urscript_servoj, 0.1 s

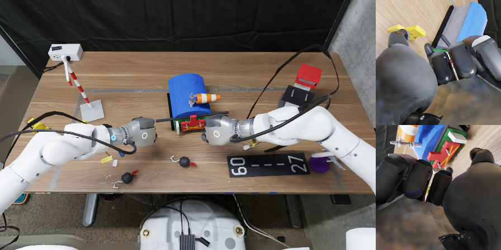R joints -36 -59 -30 -128 -84 52 13, 452 -72 141, 77 -10 -63, -13 -99 -1, 41, tips -84 -138 224, -81 -189 225, -38 -138 130, -17 -140 127, 0 -150 119. L joints 54 68 17 -123 98 -39 9, 473 191 104, 71 23 -66, 30 -95 -2, 36, tips -58 148 220, -57 193 220, -22 148 125, -2 150 121, 15 159 110. Camera 22 35 869, 53 -1 -85, -2 -100 0
servoj([-0.6207, -1.0221, -0.5217, -2.2425, -1.4723, 0.9075, 0.2328]) # right
rq_move(146) # right
set_thumb([-0.084, -0.138, 0.224]) # right
set_index([-0.081, -0.189, 0.225]) # right
set_middle([-0.038, -0.138, 0.130]) # right
set_ring([-0.017, -0.140, 0.127]) # right
set_little([0.000, -0.150, 0.119]) # right
servoj([0.9448, 1.1850, 0.3044, -2.1525, 1.7052, -0.6728, 0.1601]) # left
rq_move(159) # left
set_thumb([-0.058, 0.148, 0.220]) # left
set_index([-0.057, 0.193, 0.220]) # left
set_middle([-0.022, 0.148, 0.125]) # left
set_ring([-0.002, 0.150, 0.121]) # left
set_little([0.015, 0.159, 0.110]) # left

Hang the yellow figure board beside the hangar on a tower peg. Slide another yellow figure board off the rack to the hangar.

servoj([-0.4990, -0.8085, -0.6594, -2.1627, -1.5632, 1.0019, 0.2610]) # right
rq_move(147) # right
servoj([1.0778, 1.2848, 0.1659, -2.2207, 1.5956, -0.6253, 0.1036]) # left
rq_move(153) # left
